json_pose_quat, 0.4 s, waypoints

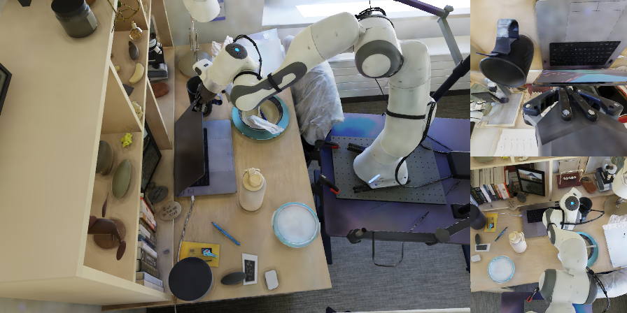R 743 -118 203, 47 5 -88, -10 99 0, 0. Camera 550 603 1231, 2 -45 -89, -100 -6 1
{"arm": {"position": [0.743, -0.118, 0.203], "rotation": [0.242, -0.049, 0.969, 0.012], "gripper": 0.000}}

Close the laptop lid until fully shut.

{"arm": {"position": [0.672, -0.122, 0.145], "rotation": [0.144, -0.066, 0.987, 0.013]}}
